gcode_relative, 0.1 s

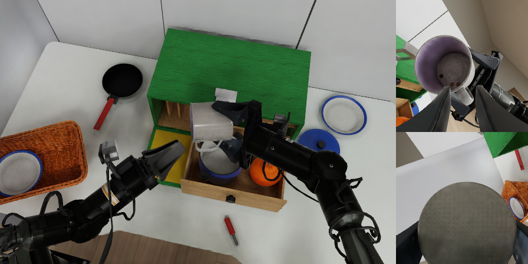R 335 -28 355, 39 90 -22, -38 -6 -92, 80. L 259 46 362, 74 -66 16, -48 -34 81, 25. Camera 12 -48 990, 42 8 -91, 20 -98 0

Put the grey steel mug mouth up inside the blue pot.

T1 G91 G1 X0.0 Y0.0 Z0.0 A0.0 B0.0 C0.0 S65.0
T2 G91 G1 X2.2 Y-1.4 Z1.1 A-1.4 B0.3 C-0.7 S25.7
